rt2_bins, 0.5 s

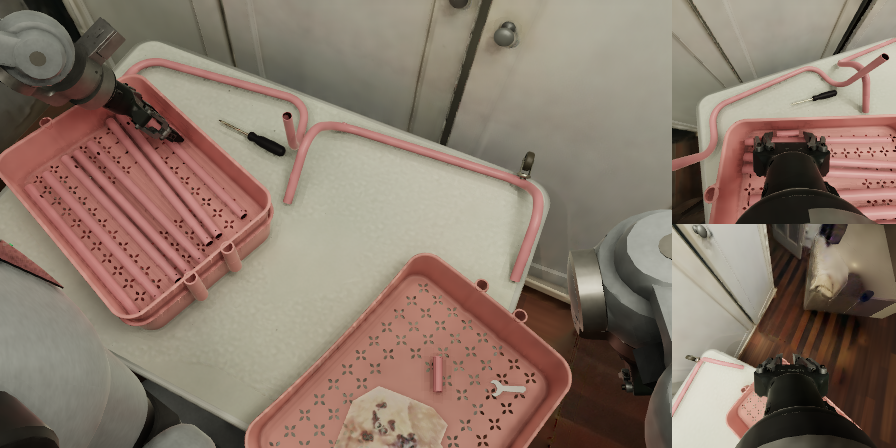R 398 -466 233, 20 -32 -93, -85 -53 -1, 24. L 430 332 56, 41 -11 -91, -22 -98 2, 72. Camera 103 -266 833, 38 26 -89, 57 -82 0

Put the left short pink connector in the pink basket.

0 128 128 128 128 128 128 193 128 128 128 130 129 129 208
